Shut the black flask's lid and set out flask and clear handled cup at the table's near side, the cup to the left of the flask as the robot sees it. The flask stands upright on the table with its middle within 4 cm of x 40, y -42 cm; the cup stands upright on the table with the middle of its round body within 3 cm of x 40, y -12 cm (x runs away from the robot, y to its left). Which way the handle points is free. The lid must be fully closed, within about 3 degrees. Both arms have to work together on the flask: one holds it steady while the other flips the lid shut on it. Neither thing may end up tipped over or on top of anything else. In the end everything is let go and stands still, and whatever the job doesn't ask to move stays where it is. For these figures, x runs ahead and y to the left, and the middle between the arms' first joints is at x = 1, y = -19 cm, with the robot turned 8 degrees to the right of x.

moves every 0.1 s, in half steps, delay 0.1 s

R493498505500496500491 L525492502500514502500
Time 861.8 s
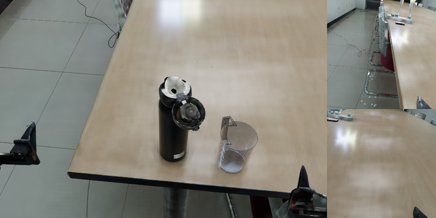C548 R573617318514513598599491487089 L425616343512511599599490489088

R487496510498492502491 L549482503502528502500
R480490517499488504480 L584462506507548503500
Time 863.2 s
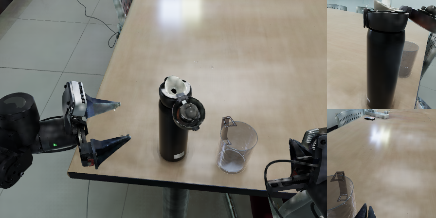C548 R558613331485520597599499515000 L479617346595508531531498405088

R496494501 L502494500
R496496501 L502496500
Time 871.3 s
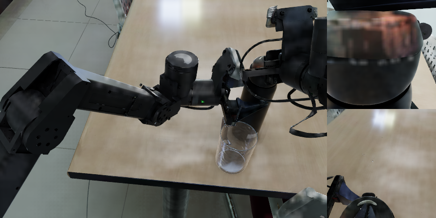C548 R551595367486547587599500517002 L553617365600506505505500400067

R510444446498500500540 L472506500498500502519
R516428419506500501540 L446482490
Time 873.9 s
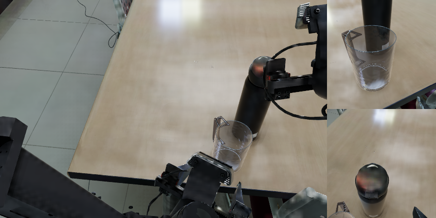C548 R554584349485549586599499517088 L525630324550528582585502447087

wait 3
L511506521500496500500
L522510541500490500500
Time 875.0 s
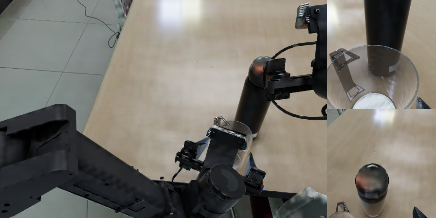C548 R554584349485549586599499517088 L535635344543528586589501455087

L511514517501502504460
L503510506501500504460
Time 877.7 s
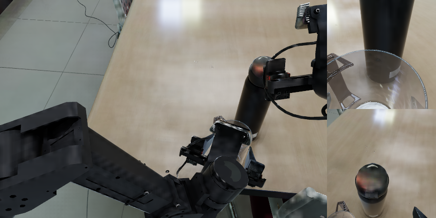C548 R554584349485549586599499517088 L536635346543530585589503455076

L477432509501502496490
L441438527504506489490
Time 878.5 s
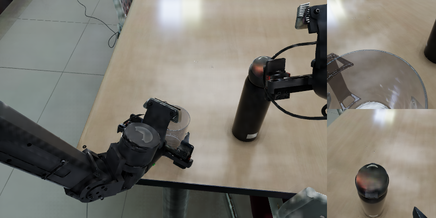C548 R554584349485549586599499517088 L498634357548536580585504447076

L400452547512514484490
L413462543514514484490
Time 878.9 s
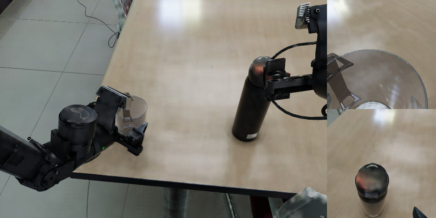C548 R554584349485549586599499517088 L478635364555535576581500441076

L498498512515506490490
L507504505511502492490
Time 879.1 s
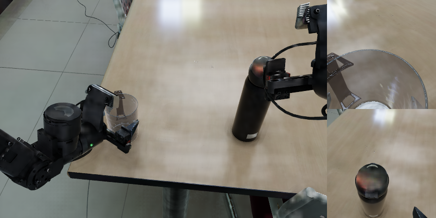C548 R554584349485549586599499517088 L477635366556532576581500441076

L504510501506502497490
L502508500502502498514
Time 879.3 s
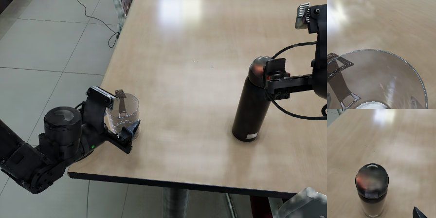C548 R554584349485549586599499517088 L477636366557528577580501440076

L502508498500502500513
L501506496498502500511
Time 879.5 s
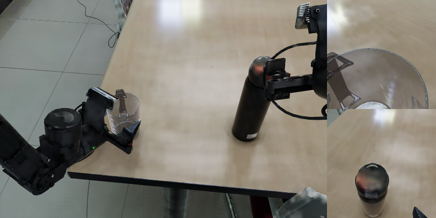C548 R554584349485549586599499517088 L477640365557532576580500440086

L507474507507500493500
L507466509511500492500
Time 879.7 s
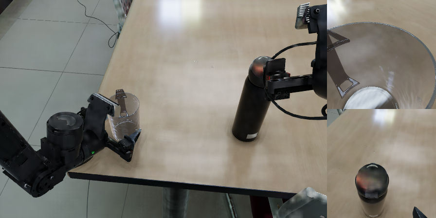C548 R554584349485549586599499517088 L476641365556534575580500440087

L507466509511500492500
L505470507509500493500
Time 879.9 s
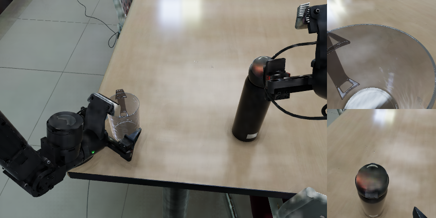C548 R554584349485549586599499517088 L477640365557531576580500440087

L492474487505500495500
L477474469
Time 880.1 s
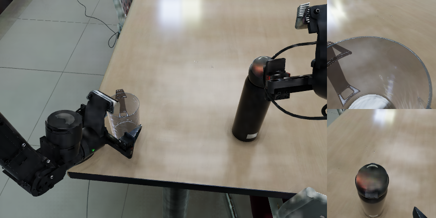C548 R554584349485549586599499517088 L477638365557529577580500440087

L462472449
L452472436
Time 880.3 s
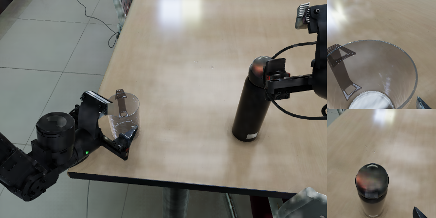C548 R554584349485549586599499517088 L474635361558528577580500440087

L450466433
L450464433
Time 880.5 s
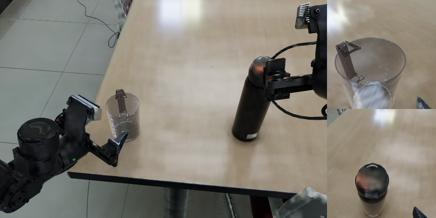C548 R554584349485549586599499517088 L468629353558526577580500440087

L458472446
L467484456495500505500
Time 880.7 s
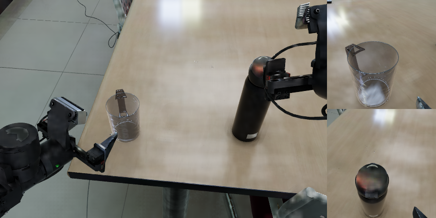C548 R554584349485549586599499517088 L464624348558524578580500440087

L482500474493500505500
L493512491495500505500
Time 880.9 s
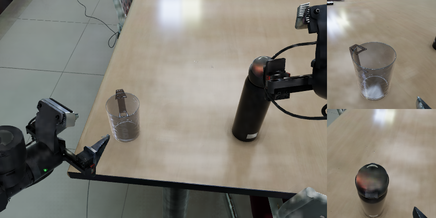C548 R554584349485549586599499517088 L462622346558525578580500440087

L498512498497500505500
L498504500
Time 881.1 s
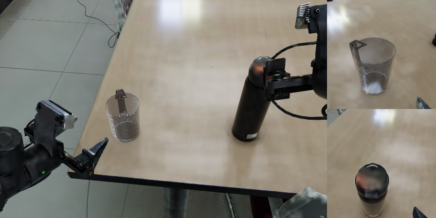C548 R554584349485549586599499517088 L462623345558527577580500440087

hold
hold
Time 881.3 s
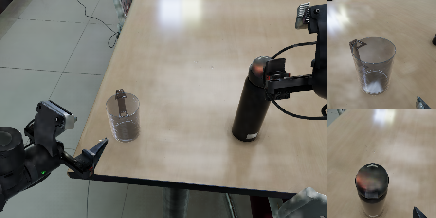C548 R554584349485549586599499517088 L462623345558527577580500440087

hold
hold
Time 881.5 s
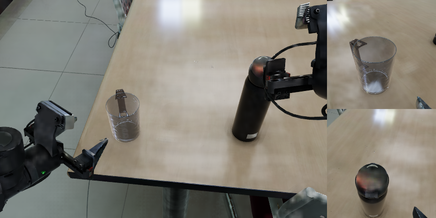C548 R554584349485549586599499517088 L462623345558527577580500440087

hold
hold
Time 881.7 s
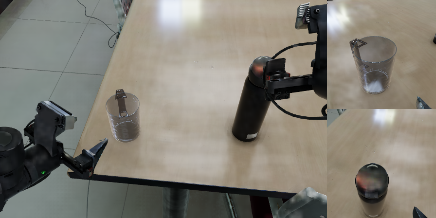C548 R554584349485549586599499517088 L462624345558528577580500440087

hold
hold
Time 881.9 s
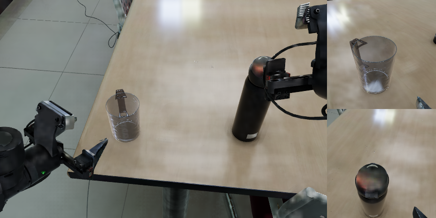C548 R554584349485549586599499517088 L462624345558528577580500440087

hold
hold
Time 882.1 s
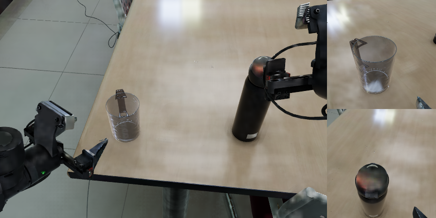C548 R554584349485549586599499517088 L462624345558528577580500440087

hold
hold
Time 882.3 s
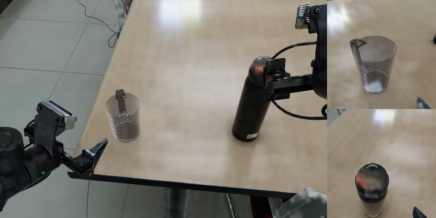C548 R554584349485549586599499517088 L462624345558528577580500440087

hold
hold
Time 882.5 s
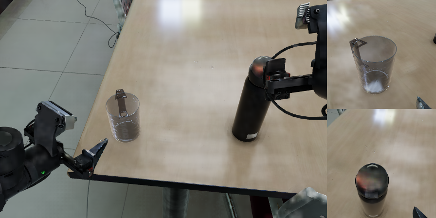C548 R554584349485549586599499517088 L462624345558528577580500440087

done
